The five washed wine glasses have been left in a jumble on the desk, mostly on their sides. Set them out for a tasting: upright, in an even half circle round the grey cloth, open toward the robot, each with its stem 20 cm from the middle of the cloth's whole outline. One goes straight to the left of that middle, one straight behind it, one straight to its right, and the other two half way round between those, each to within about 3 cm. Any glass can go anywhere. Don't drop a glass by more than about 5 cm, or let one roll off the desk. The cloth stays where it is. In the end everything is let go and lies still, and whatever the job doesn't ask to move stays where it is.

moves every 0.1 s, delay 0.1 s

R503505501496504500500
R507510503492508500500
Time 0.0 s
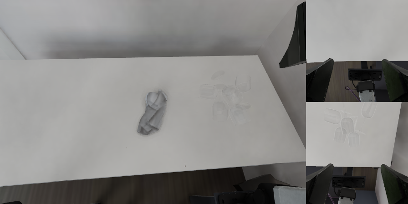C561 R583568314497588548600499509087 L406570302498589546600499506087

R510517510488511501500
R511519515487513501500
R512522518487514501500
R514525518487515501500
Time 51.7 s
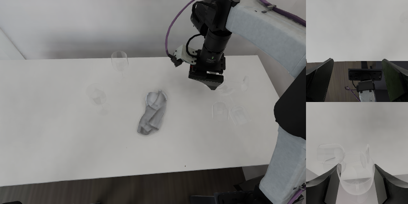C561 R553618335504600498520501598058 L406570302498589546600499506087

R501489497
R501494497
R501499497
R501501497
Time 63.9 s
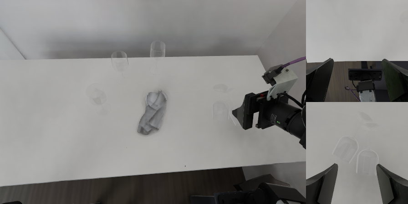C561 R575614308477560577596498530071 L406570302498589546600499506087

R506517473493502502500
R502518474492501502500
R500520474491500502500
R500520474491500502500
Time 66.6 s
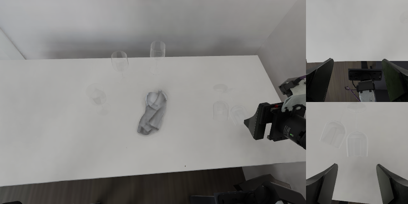C561 R582616300487563577598499518071 L406570302498589546600499506087

R497505496
R497504496
R497504496
R497505496
R497504496
R497504496
R497504496
R497504497
R497504497
R498504497
R499503497
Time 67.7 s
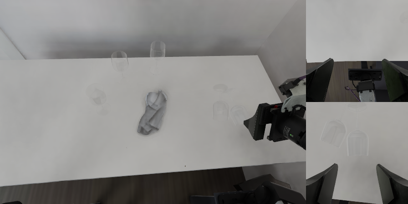C561 R582616300487563576598499518071 L406570302498589546600499506087

R498503497
R498503498
R498503498
R498503498
R498502498
R498503498
R498503498
R498503498
R498503498
R503505512502501499494
R509507525504503497494
R509514534506504497500
R507518538506504497500
R503522533506503498500
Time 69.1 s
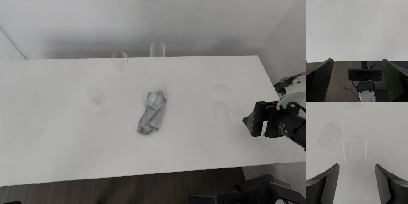C561 R583621304487564576598498518065 L406570302498589546600499506087

R501523529507503498500
R500522521505503499500
R499521516503503500500
R499517510501502500500
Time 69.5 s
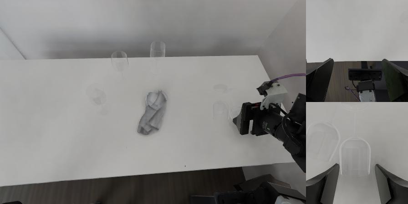C561 R582632308487566574598499518065 L406570302498589546600499506087

R497518503498502501500
R497513501
R498509502499502501500
R500504504
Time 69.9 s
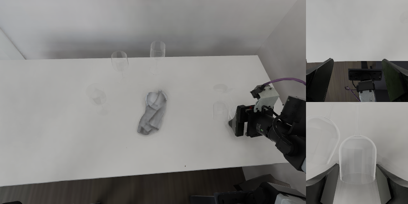C561 R581638308486568572598501519065 L406570302498589546600499506087

R501502504
R501497505502502500500
R501492506503501499500
R501492506503501499460
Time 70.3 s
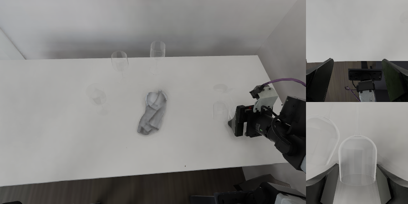C561 R581638308486568572598501519065 L406570302498589546600499506087

R501492505503501499460
R501493505502501500460
R501493505502501500460
R501493505502501500460
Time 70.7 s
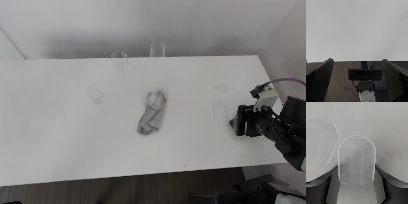C561 R581638308486568572598500519055 L406570302498589546600499506087

R500492501499501500490
R499490496496501501490
R499483494495501501490
R498477493494501501490
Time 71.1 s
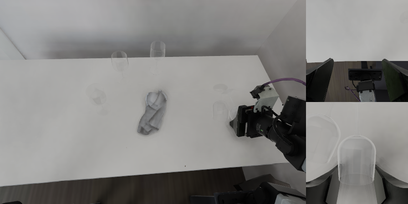C561 R581638307485570570598502519055 L406570302498589546600499506087

R500459502500501500490
R502445510505501499490
R503440513507501498490
R503443512506501499490
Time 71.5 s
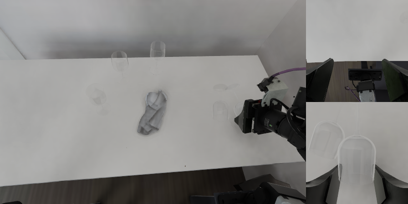C561 R581626308486569571598501519055 L406570302498589546600499506087

R501463506503501499490
R500480501
R500491499
R500492501
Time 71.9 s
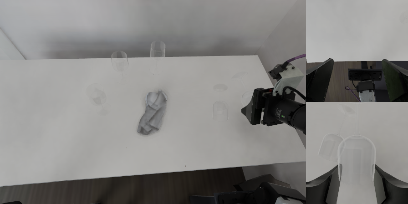C561 R581617310486567573598500519055 L406570302498589546600499506087

R501490504
R501489505503501499490
R501488505503501499490
R501488505503501499490
R501488506503501499490
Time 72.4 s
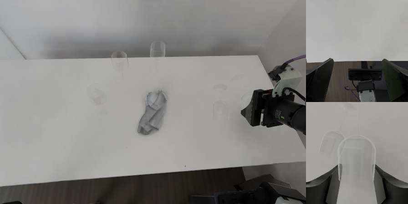C561 R581617309486568572598501519055 L406570302498589546600499506087

R501488506504501499490
R501487506504501499490
R501488506504501499490
R501488506504501499490
R495492503499502505490
R488495500494503511490
R485491499492505516490
R483486499491507518490
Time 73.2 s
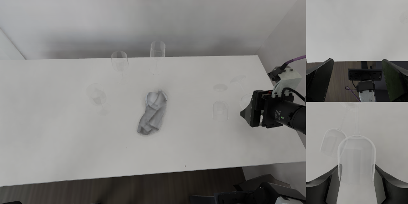C561 R580618308484570569598505517055 L406570302498589546600499506087

R482479501491510520490
R481476501489512522490
R480475503488513523490
R479475503487513524490
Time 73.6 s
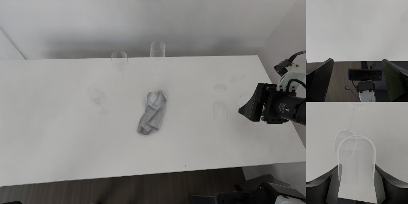C561 R577614308479573565597522507055 L406570302498589546600499506087

R478475504486514523490
R478475504486514523490
R477476506485514523490
R478478506485514523490
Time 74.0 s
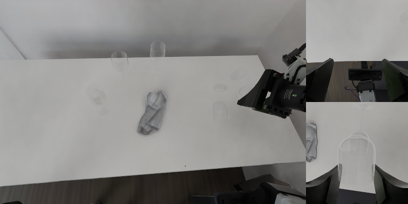C561 R573608310473576559591540490055 L406570302498589546600499506087

R477479507484514522490
R477480507484513522490
R476480508483513522490
R477481509483514521490
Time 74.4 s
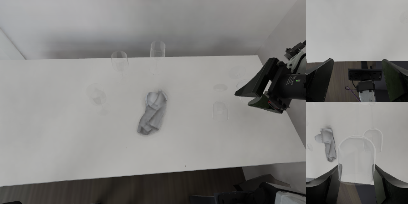C561 R569603312466578553580553472055 L406570302498589546600499506087

R476483510482514521490
R476483510482514520490
R476485511481514520490
R476485511480514520490
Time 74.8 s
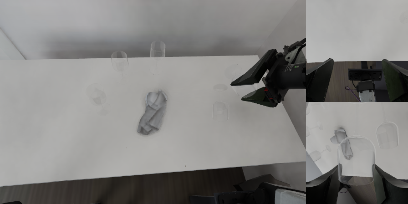C561 R564600316460579546565560454055 L406570302498589546600499506087

R476487512479514519490
R476488512478514519490
R475489512478514518490
R475489512477514518490
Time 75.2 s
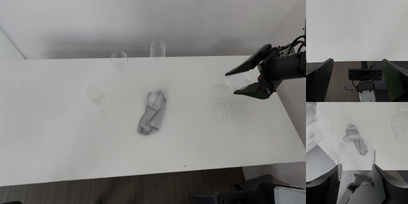C561 R560598321454580538549559436055 L406570302498589546600499506087

R475490513476514517490
R476491513476514516490
R476493514475515516490
R475494513474515515490
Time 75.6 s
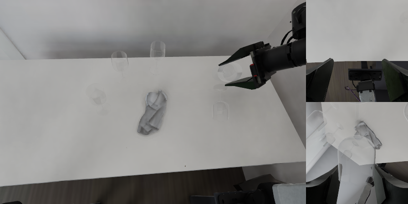C561 R555597326448580531532552421055 L406570302498589546600499506087

R475495515473515515490
R475497516473514514490
R475500517472514513490
R475502517472514513490
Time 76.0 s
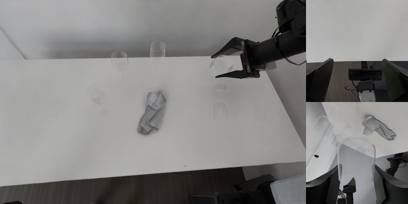C561 R549597332443579522516537409055 L406570302498589546600499506087

R474505519471515512490
R474507520470515512490
R474510524473513510490
R474513527475512510490
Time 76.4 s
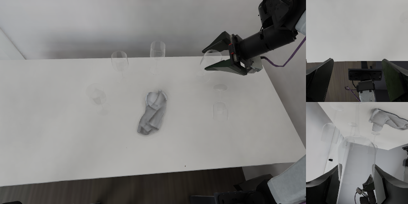C561 R544600340438577514501518402055 L406570302498589546600499506087

R478523520482508507490
R483529512487505505490
R487530507492502504490
R489524505495501504490
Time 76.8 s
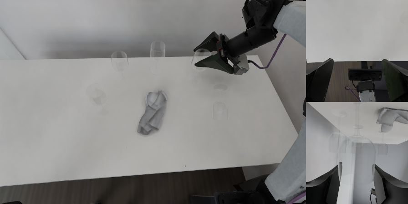C561 R540606347436576508494506400055 L406570302498589546600499506087

R490525501494500504490
R491524497493500503490
R491523495492500503490
R491521495492500503490
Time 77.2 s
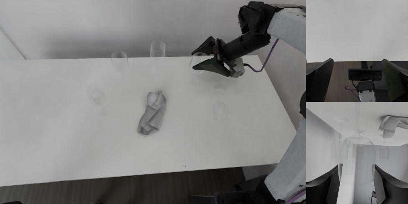C561 R540611348436576508493505400055 L406570302498589546600499506087

R491519495493500503490
R491518495493500503490
R491516494493500503490
R494510496495500501490
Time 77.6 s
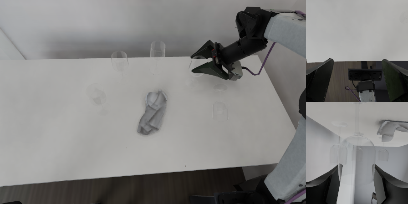C561 R540614348436576508493504400055 L406570302498589546600499506087

R497506497497500500490
R496505497497500500490
R496505497497500500490
R496505497496500500490
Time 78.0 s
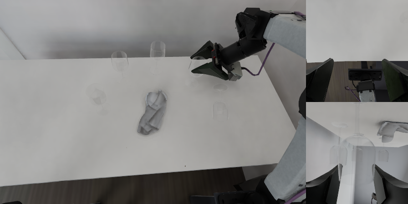C561 R540615348436576508493505400055 L406570302498589546600499506087

R496505496496500500490
R496505496496500500490
R496505496496500500490
R496505496496500500490
R496505496496500500490
R496505496496500500490
R497505497496500500490
R498505497497501500490
R499505498497501500490
